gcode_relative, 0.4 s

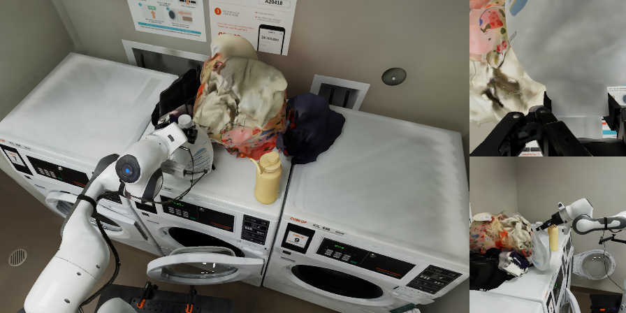R 608 -105 294, 84 -20 -50, 23 97 1, 52. Camera -42 -334 1077, 57 5 -82, 9 -100 0

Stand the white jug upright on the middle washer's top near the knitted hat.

G91 G1 X-10.4 Y56.8 Z0.7 A-0.2 B0.2 C-0.1 S11.7
